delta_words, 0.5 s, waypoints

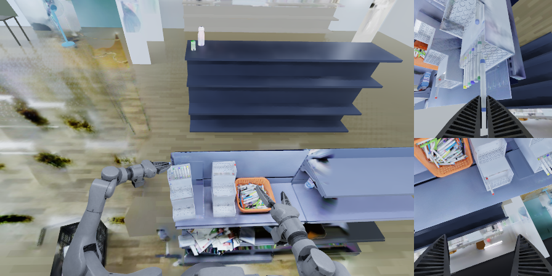R 297 763 421, -7 36 93, -95 -32 5, 119. L -209 895 653, 63 50 59, -68 0 73, 9. Camera 1309, 1 71 70, 100 -2 0

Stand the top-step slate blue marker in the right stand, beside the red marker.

L right 39 up 20 near 25 cw 1 close 5
